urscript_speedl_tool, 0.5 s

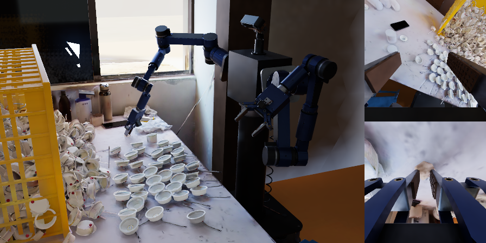R -317 822 2067, -42 87 25, -51 0 -86, 18. L 215 476 1237, -72 65 -25, -61 -40 68, 75. Camera 845, 0 34 94, 100 0 0

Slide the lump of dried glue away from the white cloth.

speedl(in_tool([0.050, 0.006, -0.020, -0.21, 0.04, -0.38]), a=5) # right
rq_move(196) # right
speedl(in_tool([0.000, 0.000, 0.000, 0.00, 0.00, 0.00]), a=5) # left
rq_move(1) # left
